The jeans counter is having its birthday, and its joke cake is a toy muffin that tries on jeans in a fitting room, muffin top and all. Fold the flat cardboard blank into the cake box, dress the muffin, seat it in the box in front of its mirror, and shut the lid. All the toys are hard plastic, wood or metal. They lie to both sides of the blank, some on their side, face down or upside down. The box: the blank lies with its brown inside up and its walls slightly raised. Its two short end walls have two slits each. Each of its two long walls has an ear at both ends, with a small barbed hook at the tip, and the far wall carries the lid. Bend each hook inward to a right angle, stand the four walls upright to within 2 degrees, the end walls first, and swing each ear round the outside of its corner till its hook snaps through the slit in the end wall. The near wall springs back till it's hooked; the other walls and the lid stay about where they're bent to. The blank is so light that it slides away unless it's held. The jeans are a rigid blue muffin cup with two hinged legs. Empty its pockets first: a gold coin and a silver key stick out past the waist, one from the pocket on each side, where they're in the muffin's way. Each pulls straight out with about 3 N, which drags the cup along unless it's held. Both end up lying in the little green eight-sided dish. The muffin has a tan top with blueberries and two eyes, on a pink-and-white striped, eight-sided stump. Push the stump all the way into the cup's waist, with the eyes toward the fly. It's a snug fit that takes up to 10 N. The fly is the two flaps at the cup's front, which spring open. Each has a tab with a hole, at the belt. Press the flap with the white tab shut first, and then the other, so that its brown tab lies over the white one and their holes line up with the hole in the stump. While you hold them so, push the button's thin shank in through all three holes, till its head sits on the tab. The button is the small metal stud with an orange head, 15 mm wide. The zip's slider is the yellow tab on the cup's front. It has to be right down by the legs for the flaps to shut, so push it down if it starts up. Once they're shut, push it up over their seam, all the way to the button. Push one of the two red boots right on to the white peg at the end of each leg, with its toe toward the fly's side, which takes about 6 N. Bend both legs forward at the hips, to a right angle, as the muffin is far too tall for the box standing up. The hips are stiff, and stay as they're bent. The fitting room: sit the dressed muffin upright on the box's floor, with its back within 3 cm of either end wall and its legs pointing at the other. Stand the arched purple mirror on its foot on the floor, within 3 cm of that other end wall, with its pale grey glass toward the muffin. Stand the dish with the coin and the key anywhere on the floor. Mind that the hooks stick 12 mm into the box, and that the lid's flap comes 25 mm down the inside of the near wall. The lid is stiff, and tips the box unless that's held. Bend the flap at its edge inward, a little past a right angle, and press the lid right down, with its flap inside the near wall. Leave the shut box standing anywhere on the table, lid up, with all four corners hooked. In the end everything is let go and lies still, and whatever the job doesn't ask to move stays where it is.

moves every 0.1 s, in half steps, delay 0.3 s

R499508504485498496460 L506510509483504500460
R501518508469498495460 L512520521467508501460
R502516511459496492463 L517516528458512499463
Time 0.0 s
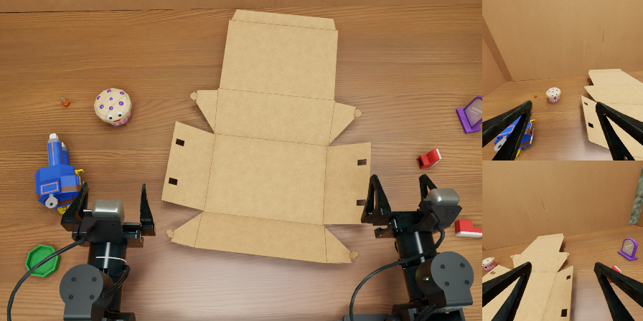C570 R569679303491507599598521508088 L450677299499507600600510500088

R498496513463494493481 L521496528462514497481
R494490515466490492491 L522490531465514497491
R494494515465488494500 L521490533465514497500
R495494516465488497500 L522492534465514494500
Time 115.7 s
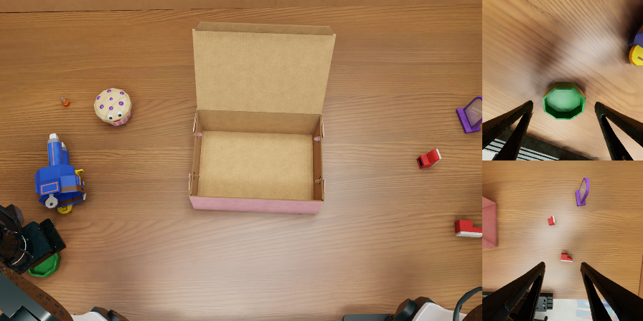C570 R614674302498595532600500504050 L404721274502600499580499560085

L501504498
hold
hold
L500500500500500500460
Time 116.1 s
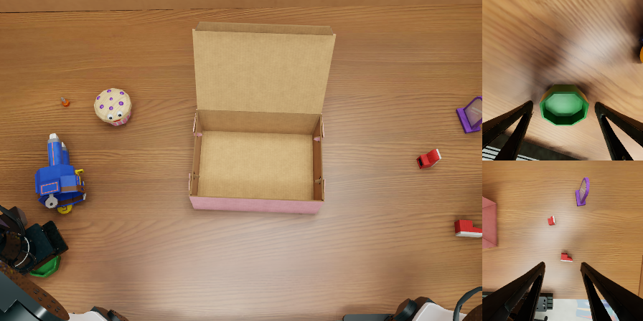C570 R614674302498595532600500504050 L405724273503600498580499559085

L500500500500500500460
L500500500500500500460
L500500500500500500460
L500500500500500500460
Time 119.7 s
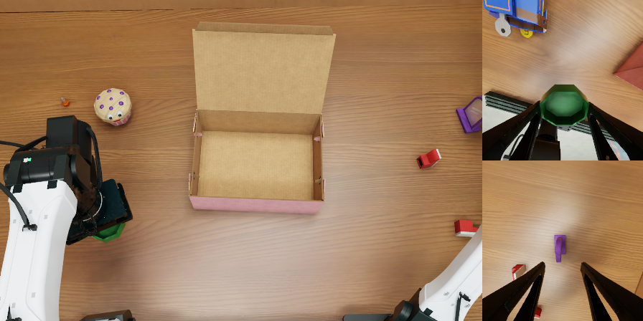C570 R632695351495597525598500519050 L445691286501600496592501538059

L568484533507504500490
L583482539507506500490
L556482532508500499490
L559482531508498499490
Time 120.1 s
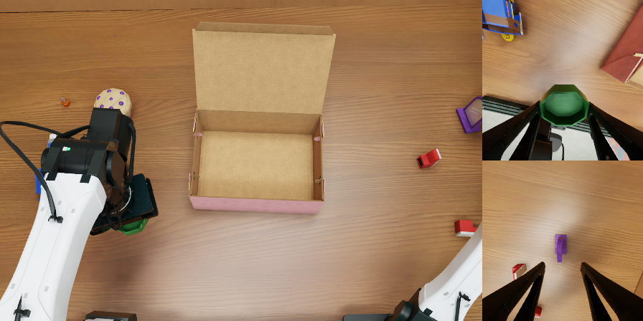C570 R632695351495597524598500520050 L455691289500600496596501530059

L571482533508498499490
L586484539508502499490
L560484530507496498490
L561484528507498498490
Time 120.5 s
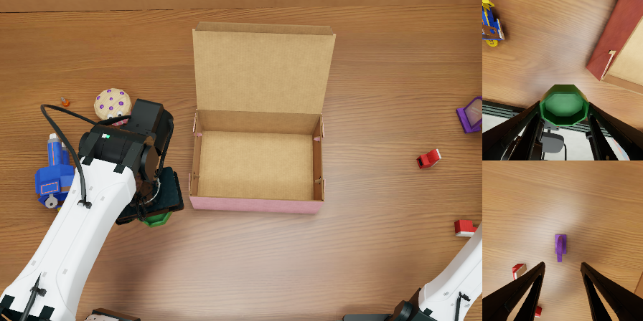C570 R632695350495597523598500520050 L466691292499600496597502524059

L572482531507504498490
L590482537507510498490
L564484528507504498490
L564484525507506498490
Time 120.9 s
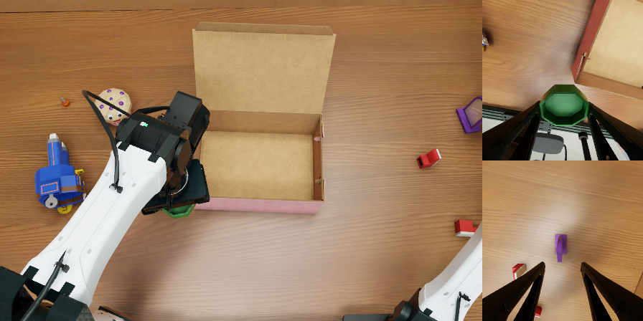C570 R632695350495597523598500520050 L476691296499600497598502521059

L574482528507510498490
L591484532505516496490
L563486522504510498490
L562490521504508498490
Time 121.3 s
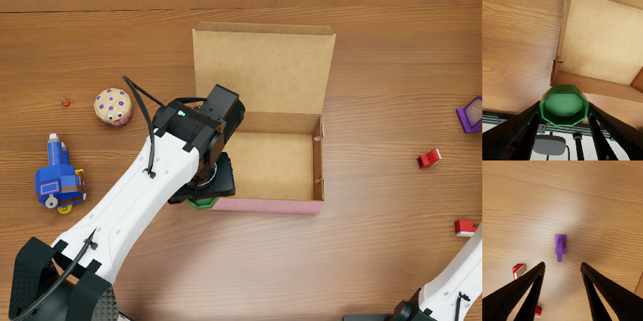C570 R632695350495597523598500520050 L487691300499600497599502514059

L572490524504510498490
L584494525504512498490
L562496517503508500490
L550496513503506500490
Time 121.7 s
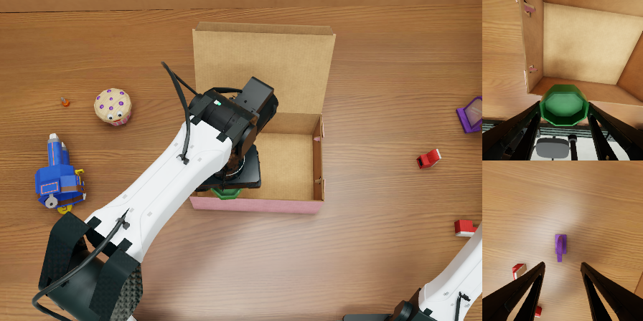C570 R632695350495597523598500520050 L498691305499600499600501506059

L546496512
L546498512504504498490
L540498510
L536494509503502500490
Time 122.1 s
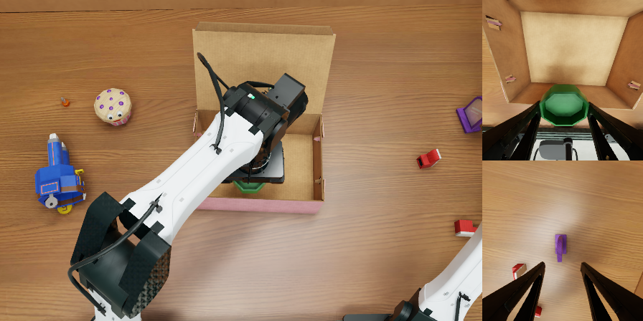C570 R632695350495597523598500520050 L507693308499600499600501499059

L533492509
L530492507
L526492505503500500490
L526492505
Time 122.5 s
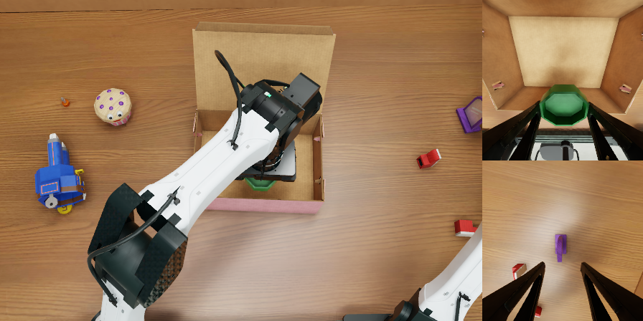C570 R632695350495597523598500520050 L512695310499600499600501496059

L526492505503502500490
L522492501
L516490499
L513488500
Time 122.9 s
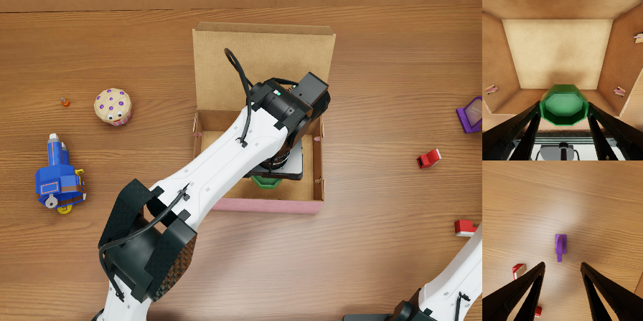C570 R632695350495597523598500520050 L515696311499600499600501495059

L512486501
L512486501
L510490500
L506496499
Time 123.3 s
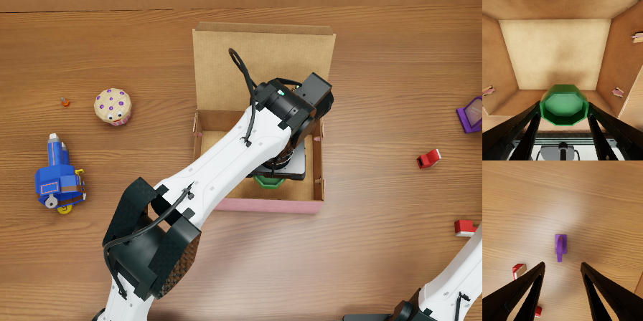C570 R632695350495597523598500520050 L516696311499600499600501494059

hold
hold
hold
hold
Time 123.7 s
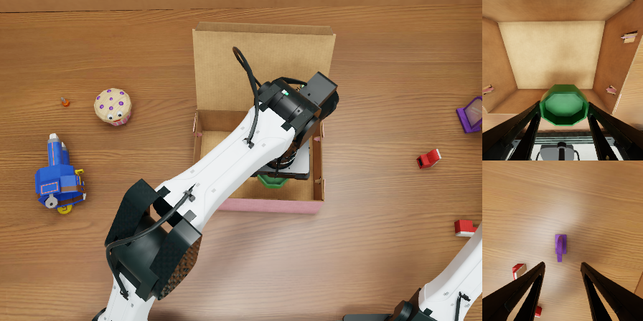C570 R632695350495597523598500520050 L518695311500600500600500494059

hold
hold
hold
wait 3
R494530501 L501518498497500498490
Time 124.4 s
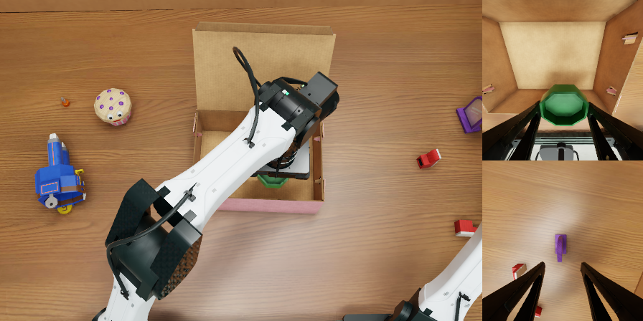C570 R632695350495597523598500520050 L517695311499600500600501495059

R488560499 L502534497492500497490
R487552498 L499536494492500497490
R486546502 L498560489491500498490
R494536515 L498576489493500500490
R495528514 L496590485490500500490
R495520506 L492590484490500500490
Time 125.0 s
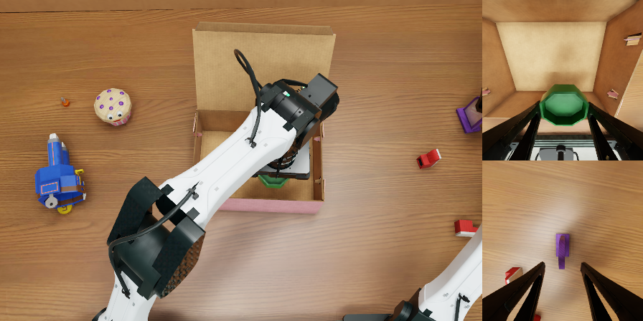C570 R630704349494597522598501520050 L518698311500600501600500495059

R496514505 L492570484490500500490
R498510506 L495558484493500500490
R498512506 L497550488494500498490
R498512506 L494548485493500500490
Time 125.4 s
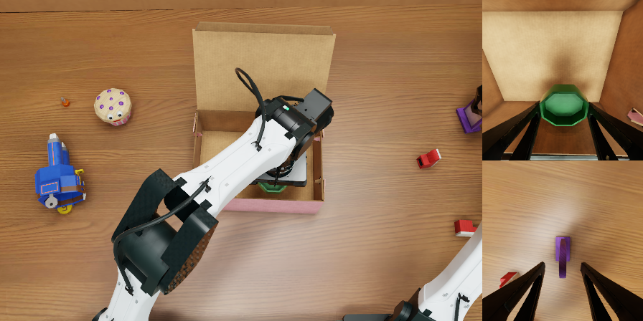C570 R630706351495597524598500521050 L518710311499600500600501495059

R498512503 L492544484493500500490
R499512502 L494538485493500500490
R500512500 L495528486493500500490
R500510500 L495528486494500498490
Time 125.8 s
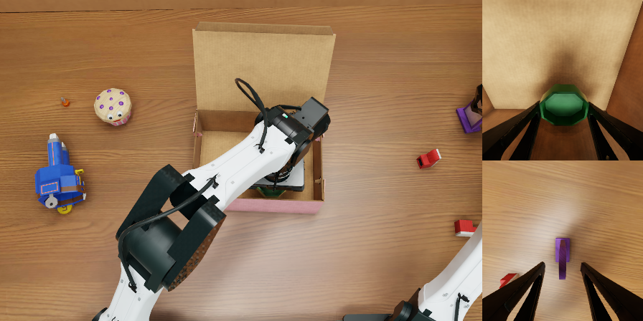C570 R630706351495597524598500521050 L518716311499600500600501495059

R500510500 L495528486494500498490
R500510500 L494530485494500498490
R501510498 L494532485494500498490
R501508498 L494528485493500500490
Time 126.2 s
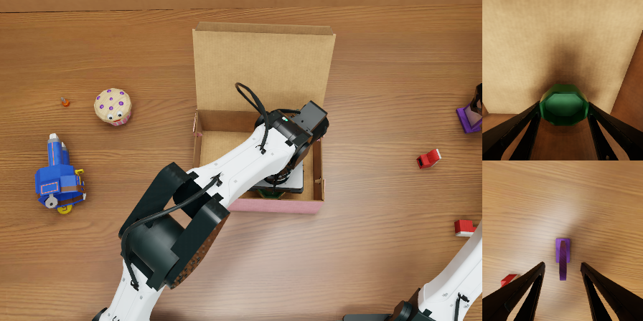C570 R630706351495597524598500520050 L518719311499600500600501495059

L494522485493500500490
L495518486493500500490
L494514488494500498490
L494514488494500498490
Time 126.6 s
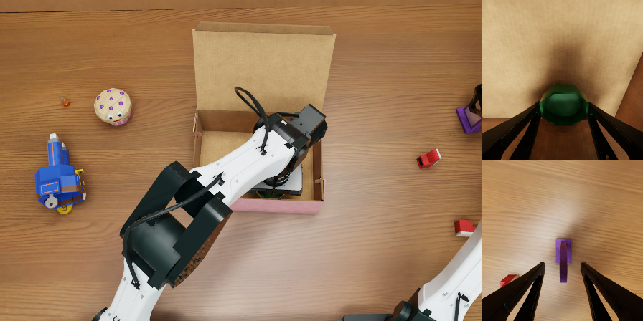C570 R630707351495597524598500520050 L518721311499600500600501495059

L495514486494500498490
L498510489494500498490
L500506493
L499504494
